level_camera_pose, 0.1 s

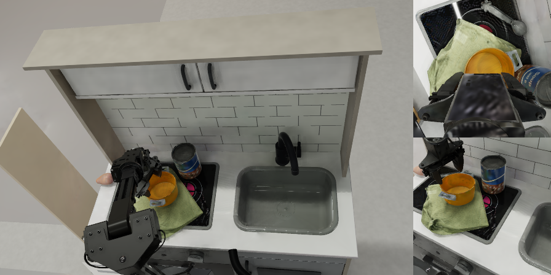R -276 764 480, -11 97 21, 47 -14 87, 48. Camera 927, -14 78 61, 98 18 0
R431691370489597521547486587048

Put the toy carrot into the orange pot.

R423691369491598516536488592048
